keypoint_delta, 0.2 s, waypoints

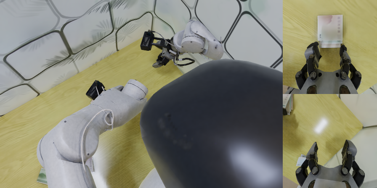R 65 952 515, -49 86 13, 25 0 97, 83. L -118 1015 328, -35 91 20, 50 0 87, 63. Camera 1049, 0 94 35, 100 0 0

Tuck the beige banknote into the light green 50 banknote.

R500500500499500495501500504 L500500500510501516489499483
